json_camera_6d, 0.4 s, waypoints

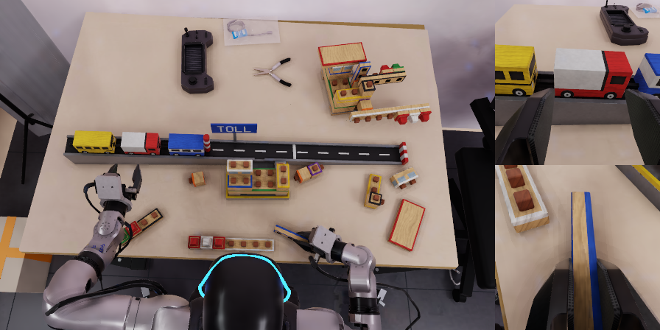R 134 192 952, -78 -16 60, 41 -86 31, 15. L -298 8 892, 3 -82 58, 100 3 -1, 51. Camera 985, 0 -34 -94
{"right": {"position": [0.134, 0.192, 0.952], "rotation": [-0.463, -0.489, -0.739, 0.412, -0.857, 0.309], "gripper": 0.015}, "left": {"position": [-0.298, 0.008, 0.892], "rotation": [0.006, -0.576, -0.817, 0.999, 0.031, -0.015], "gripper": 0.051}}

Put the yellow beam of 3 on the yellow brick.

{"right": {"position": [0.135, 0.192, 0.952], "rotation": [-0.466, -0.494, -0.735, 0.412, -0.855, 0.314], "gripper": 0.036}, "left": {"position": [-0.297, 0.008, 0.892], "rotation": [0.006, -0.576, -0.818, 0.999, 0.031, -0.014], "gripper": 0.051}}
